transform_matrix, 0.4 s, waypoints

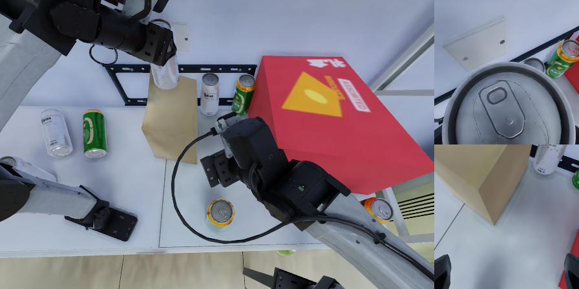R 222 28 225, 45 51 -74, 74 -67 -1, 91. L 362 234 357, 71 -10 -69, -14 -99 0, 67. Camera 7 0 693, 44 9 -89, 32 -95 6
right matrix: 0.497 0.742 0.449 0.222 0.543 -0.670 0.506 0.028 0.677 -0.007 -0.736 0.225; gripper: 0.091
left matrix: 0.688 -0.142 0.712 0.362 -0.096 -0.990 -0.105 0.234 0.719 0.004 -0.695 0.357; gripper: 0.067

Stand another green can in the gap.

right matrix: 0.523 0.721 0.454 0.118 0.574 -0.692 0.437 -0.031 0.630 0.032 -0.776 0.204; gripper: 0.092
left matrix: 0.648 0.029 0.761 0.402 0.000 -0.999 0.038 0.138 0.762 -0.024 -0.647 0.336; gripper: 0.025
